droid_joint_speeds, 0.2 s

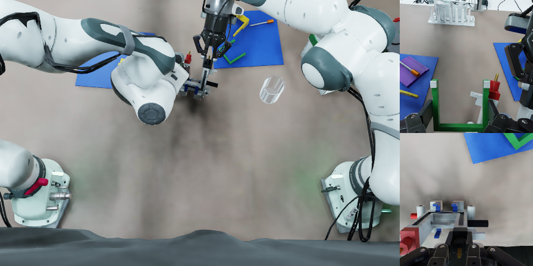R joints 43 52 -8 -70 40 86 36, 394 -30 114, -72 18 -67, -23 -97 -1, 21. L joints -16 17 -46 -137 97 132 -141, 371 96 136, 74 -7 -67, -2 -100 8, 77. Camera -172 1 1146, 29 0 -96, 1 -100 1

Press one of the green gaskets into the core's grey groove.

[0.00, 0.01, 0.00, 0.01, 0.00, -0.01, 0.00, 1.00, -0.23, 0.26, 0.02, 0.17, 0.46, -0.26, 0.18, 0.58]
